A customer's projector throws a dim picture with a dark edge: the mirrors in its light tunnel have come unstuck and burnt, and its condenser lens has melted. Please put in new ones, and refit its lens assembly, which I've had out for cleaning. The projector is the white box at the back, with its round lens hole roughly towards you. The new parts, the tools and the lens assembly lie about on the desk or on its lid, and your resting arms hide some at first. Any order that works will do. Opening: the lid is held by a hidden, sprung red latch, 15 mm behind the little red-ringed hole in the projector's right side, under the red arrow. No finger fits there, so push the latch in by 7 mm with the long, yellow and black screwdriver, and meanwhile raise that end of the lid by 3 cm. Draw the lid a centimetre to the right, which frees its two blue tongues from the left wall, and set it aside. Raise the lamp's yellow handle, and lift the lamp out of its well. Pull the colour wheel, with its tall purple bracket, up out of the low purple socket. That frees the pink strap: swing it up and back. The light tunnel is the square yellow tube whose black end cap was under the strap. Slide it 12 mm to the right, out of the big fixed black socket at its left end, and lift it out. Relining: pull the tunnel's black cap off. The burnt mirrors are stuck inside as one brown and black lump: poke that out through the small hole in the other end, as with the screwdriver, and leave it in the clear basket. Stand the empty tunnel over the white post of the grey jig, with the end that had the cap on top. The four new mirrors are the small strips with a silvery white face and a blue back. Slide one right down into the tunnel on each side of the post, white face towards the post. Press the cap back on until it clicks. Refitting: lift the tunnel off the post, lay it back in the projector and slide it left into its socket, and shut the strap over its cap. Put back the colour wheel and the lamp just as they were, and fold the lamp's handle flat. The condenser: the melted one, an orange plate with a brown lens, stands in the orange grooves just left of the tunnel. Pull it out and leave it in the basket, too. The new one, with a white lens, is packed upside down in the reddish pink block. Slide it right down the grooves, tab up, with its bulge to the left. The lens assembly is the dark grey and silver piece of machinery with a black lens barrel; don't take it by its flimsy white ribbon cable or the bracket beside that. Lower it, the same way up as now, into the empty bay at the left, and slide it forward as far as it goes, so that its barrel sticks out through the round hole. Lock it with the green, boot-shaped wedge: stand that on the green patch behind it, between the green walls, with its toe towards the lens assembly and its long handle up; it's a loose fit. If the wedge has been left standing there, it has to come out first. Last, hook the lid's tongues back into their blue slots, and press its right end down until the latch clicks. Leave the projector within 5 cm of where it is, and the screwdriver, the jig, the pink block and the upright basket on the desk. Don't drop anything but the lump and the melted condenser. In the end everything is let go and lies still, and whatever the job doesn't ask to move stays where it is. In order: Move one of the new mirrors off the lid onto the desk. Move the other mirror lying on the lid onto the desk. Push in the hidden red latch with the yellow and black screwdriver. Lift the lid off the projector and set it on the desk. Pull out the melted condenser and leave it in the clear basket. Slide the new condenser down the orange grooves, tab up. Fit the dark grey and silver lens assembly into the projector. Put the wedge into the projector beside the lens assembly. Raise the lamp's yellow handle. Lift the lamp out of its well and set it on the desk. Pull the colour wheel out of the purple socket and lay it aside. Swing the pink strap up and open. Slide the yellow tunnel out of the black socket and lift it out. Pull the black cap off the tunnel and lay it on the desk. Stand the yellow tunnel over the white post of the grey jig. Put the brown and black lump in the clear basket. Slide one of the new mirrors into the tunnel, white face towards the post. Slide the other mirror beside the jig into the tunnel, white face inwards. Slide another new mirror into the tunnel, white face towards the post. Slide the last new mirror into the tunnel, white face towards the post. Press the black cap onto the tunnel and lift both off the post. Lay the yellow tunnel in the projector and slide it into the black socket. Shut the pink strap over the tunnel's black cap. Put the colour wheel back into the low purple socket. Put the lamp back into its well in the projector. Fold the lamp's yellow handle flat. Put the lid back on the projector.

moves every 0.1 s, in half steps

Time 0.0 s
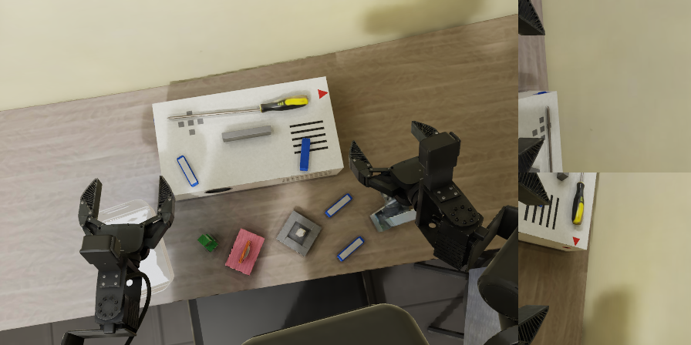C581 R553695301473558577595502531108e605679188 L441697283496529596600500504108e449669137

R512496495496494498500 L491496493494506501500
R523494490494486495500 L481492486488512505500
R549482492493480489500e580456529 L464482477481518510500e416472494
R558484485489474485500e603434536 L454482472477524510500e402464499
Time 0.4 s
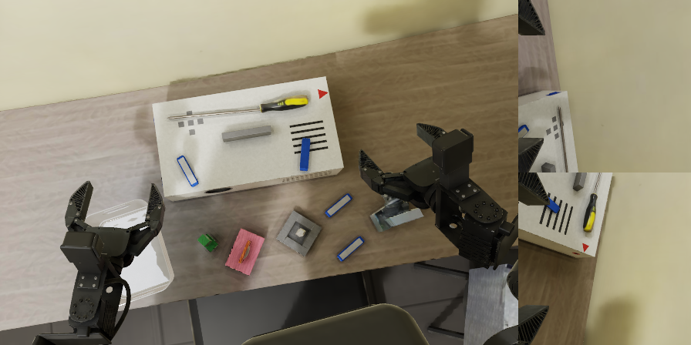C581 R556694297465564569590502544108e614674191 L438696279506540592600501493108e440666137

R573482489490474483500 L449478469477526514500
R568484484487474485500 L445476469477524514500
R568484484487474485500e590392508 L446476471475526514500
R566484484487474485500e584380500 L444474473475526514500
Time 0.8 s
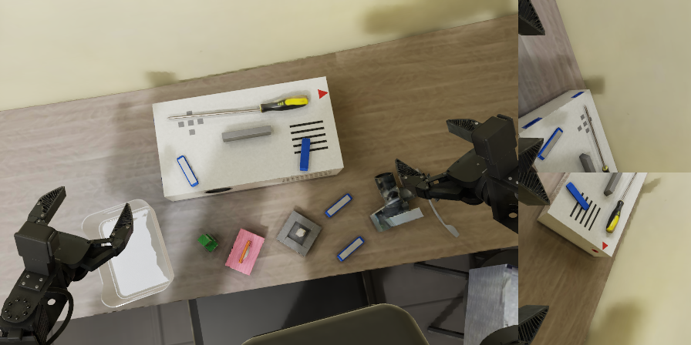C581 R568690294458573555579499562108e631657195 L429693272520557580596505472108e423659140

R566490478488472483500 L444474475477524514500
R564488480487472485500 L444476473477524512500
R560488477485474485500 L446478471475524512500
R560488479485474485500 L446482471475524512500
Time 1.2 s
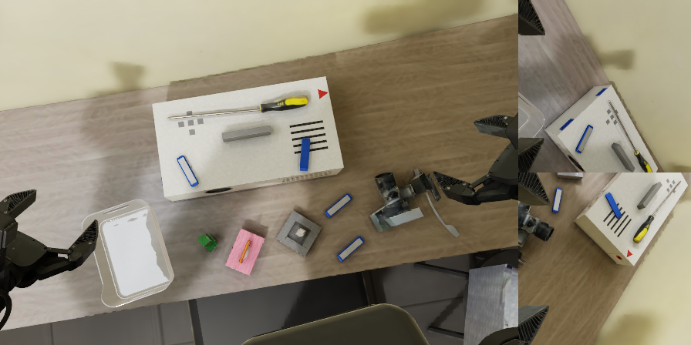C581 R580687289456581538564498577108e640639194 L420689266529572563589505454108e407649146

R537492487493484491500e516446495 L467488483485514507500
R533496489493486493500 L469492485487512507500
R534494485491482493500 L472492479483516507500
R537494489491484491500 L465488483485514509500
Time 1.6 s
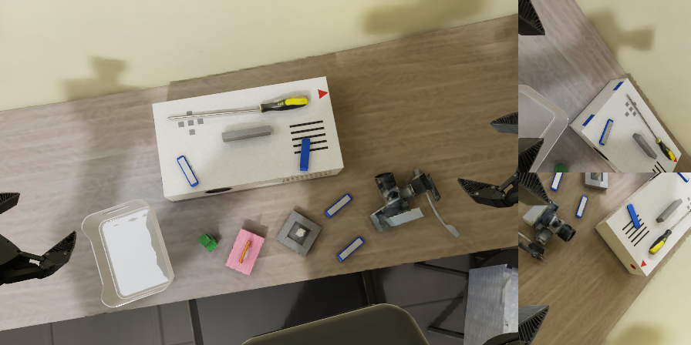C581 R586685287456585528554500584108e643630193 L414687262531580552583503444108e400640149

R523498492495492493500 L481494490491508505500
R508500497 L485496491494508503500
L485494489492508503500
L483494490492506503500
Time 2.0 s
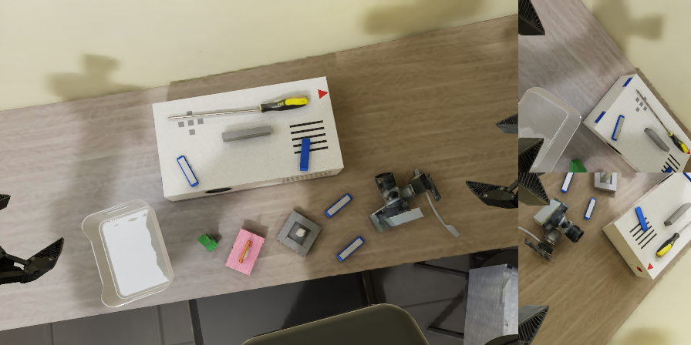C581 R588685286457587526552500585108e643628193 L411686260532583545579502439108e397636151

L487496493492506503500
L487496493494506503500
L487496493494508503500
L487496493494508501500
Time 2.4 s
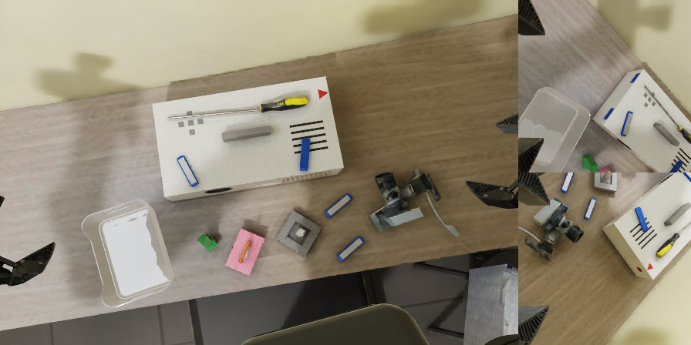C581 R588685286457587526552500585108e643628193 L409685259533586540577501436108e395633152

L490498495496504502500
L496500500
L500500500
hold
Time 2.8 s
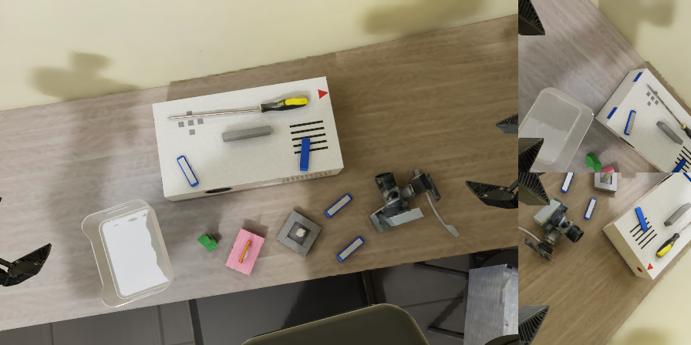C581 R588685286457587526552500585108e643628193 L407685258533587538576500435108e394632153

hold
hold
R490504501502492498460 L510504505500510502460
R480508502502482496460 L517508510500518504460
R464516501503472492460 L529516513499528506460
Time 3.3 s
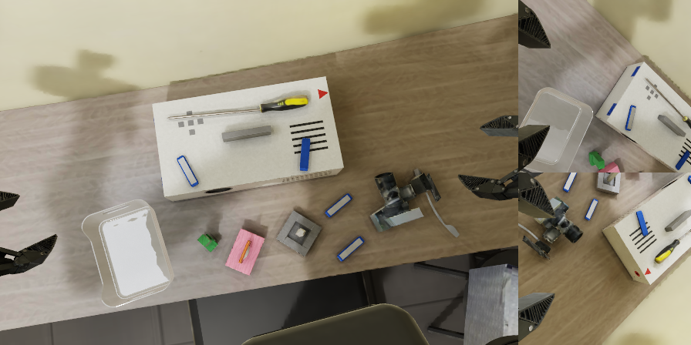C581 R586686287458587524545497589079e644627195 L410686260534587535569502428080e393630155

R458520502503466490460 L537520517499536508460
R452522500503462490461 L543522518499538508460
R454522500503462490471 L541524518499538508470
R454522498503462490484 L541524518499538508484
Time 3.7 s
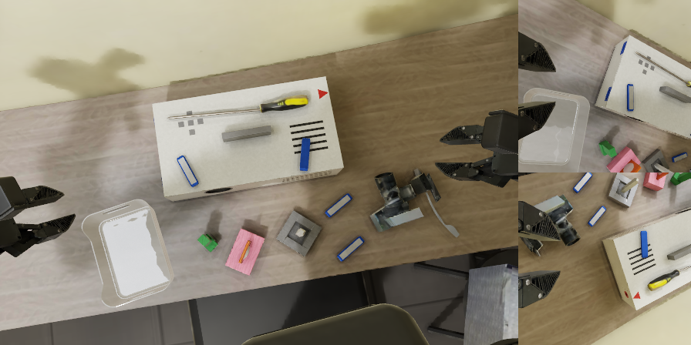C581 R577689288459590517519491598036e645623204 L418689264537589526547506412036e389626163

R454522500503462490495 L541522518499538508495
R456524500503462488500 L541522518499538508500
R456524502503464488500 L539524518499540508500
R454522500503464490500 L539524518499540508500
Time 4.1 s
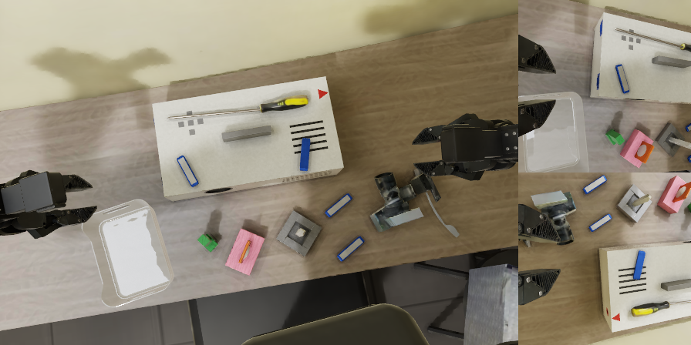C581 R567693289463592510492487599033e645619217 L426693268538591516520509402033e385622175

R456522500503462490500 L539522518499538508500
R456522502503462488500 L539522518499538508500
R456522502503464488500 L537522517499538508500
R456522502503462488500 L536522519499538508500
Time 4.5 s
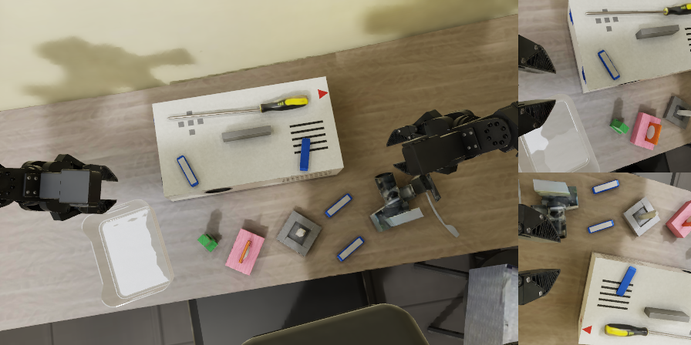C581 R558697290468595503465485592033e641616230 L434697272535593506492509401033e384618189

R458522502503462488500 L536522519499538508500
R456522502503462490500 L538522520501538508500
R456522502503462490500 L538522522501538508500
R457522504505464488500 L538522520499538510500
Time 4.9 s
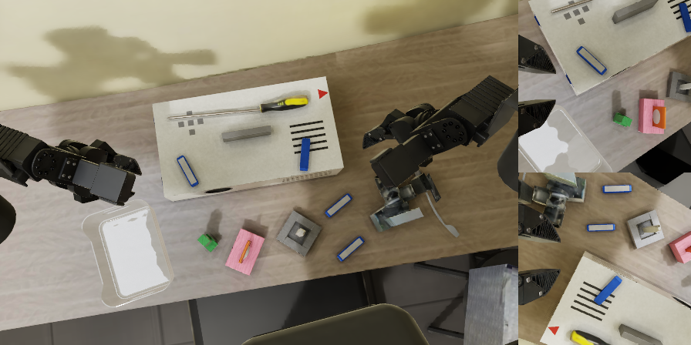C581 R549700291475597499441485579033e635614244 L442701276530595498465509407033e385614205

R457520504505464488500 L536524521499538510500
R456520502503462488500 L538522520501538508500
R457522504503462488500 L536522519501538508500
R457522504505464488500 L536522519499538508500
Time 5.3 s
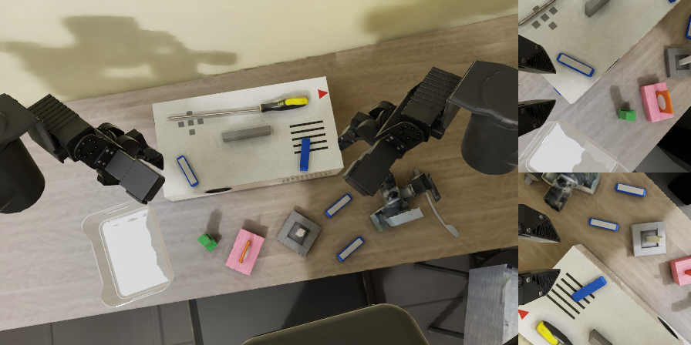C581 R541703291482598497423488562033e627613256 L449705280524597492443507418033e389612219

R457522504505464488500 L536522521499538510500
R458520502505462488500 L536522521501538510500
R457520504505462488500e433484554 L538520522501538508500
R476514504503478492500e457486532 L523512512500522504500
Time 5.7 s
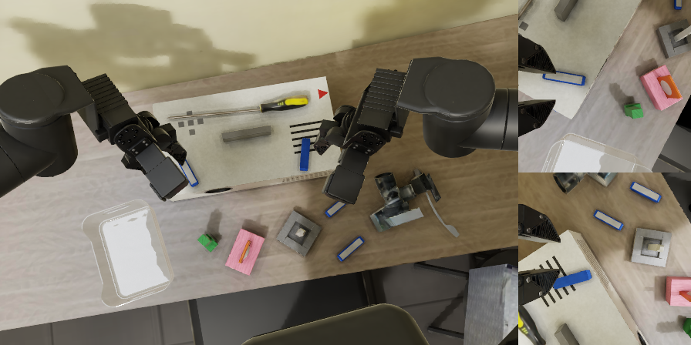C581 R531708292491600497408493538033e615611267 L458709284514598487422503438033e399611234

R479510508503482492500 L519510512500520504500
R477512506503478492500 L521514514499524506500
R474512504503476494500 L525514514499524506500
R488508503502488496500 L511508507500512504500
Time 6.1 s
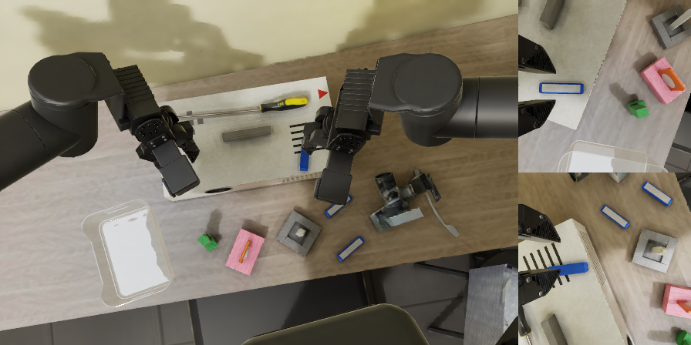C581 R527709293495600498403495525033e607610272 L462711287509598485413500450033e404611241

R490508503502490496500 L502502502
R490508503501488494500
R488508501501488494500
R488506503502490496500
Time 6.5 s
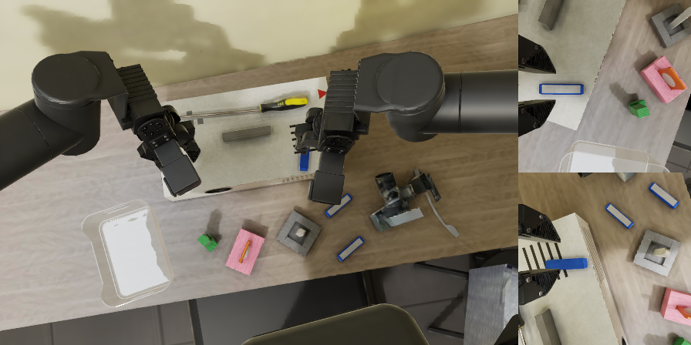C581 R524711293498600499401498517033e603610274 L462711287508598485413500451033e405611242

R490506501502490496500
R490508503500490496500
R492506501500492496500
R498504502
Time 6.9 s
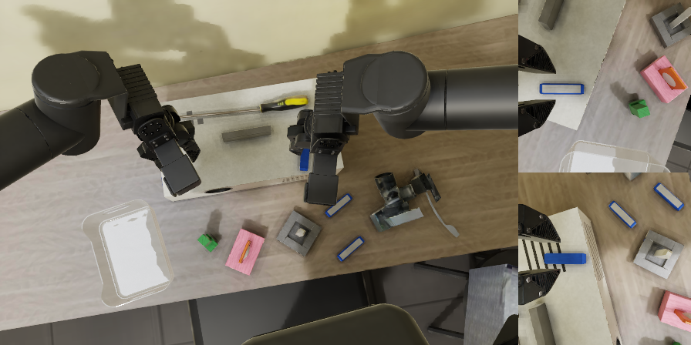C581 R522711293500600500401500511033e600610276 L462711287508598485413500451033e405611242

hold
hold
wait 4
L500506500
L500510498
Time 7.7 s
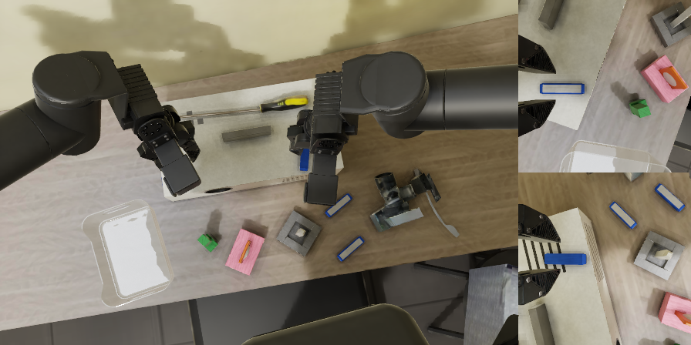C581 R522712293500600500401500511033e599610276 L462712287508598485413499451033e405612242

L502514496
L500516496
L500516496
L500516496
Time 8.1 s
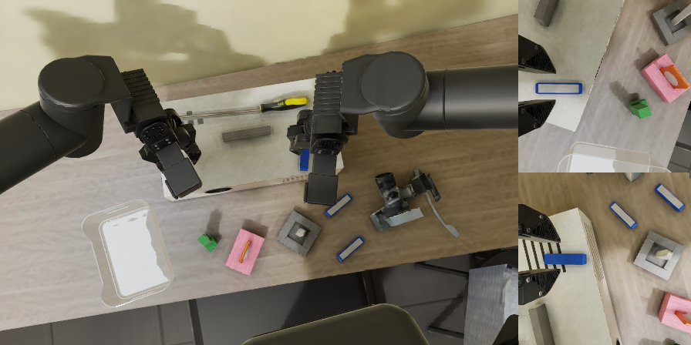C581 R522712293500600500401500511033e599610276 L462715286508598485413500451033e405613242

L500516496
L500516496
L500516496
L500516496
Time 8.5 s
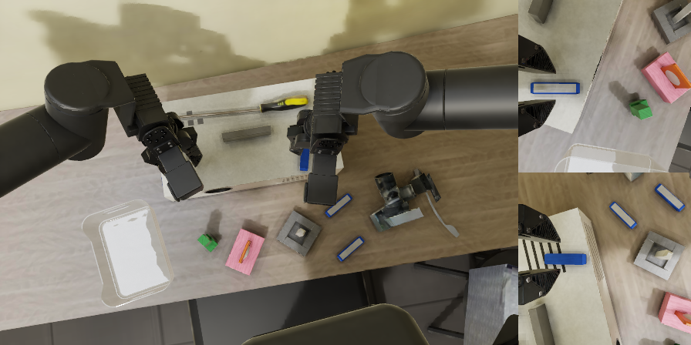C581 R522712293500600500401500511033e599610276 L462717286508598485413500451033e405614242

L500516496
L500516496
L500516496
L500516496
